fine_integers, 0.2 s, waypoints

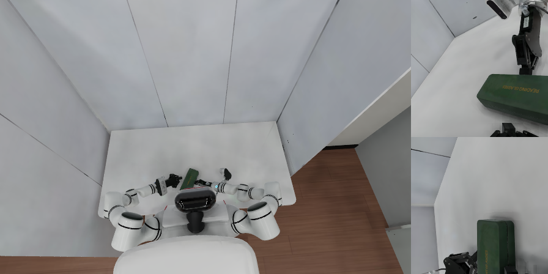R 304 7 24, 36 78 -51, -21 -46 -86, 0. L 345 108 18, 43 -75 -51, -85 -15 -50, 0. Camera -107 -34 1363, 48 -3 -88, -7 -100 -1
30362,670,2374,-20619,4561,-2619,0,34487,10845,1759,17183,-18996,14244,0

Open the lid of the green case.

30054,1050,2399,-20503,4502,-2573,0,34406,10509,1747,17048,-19015,14251,0
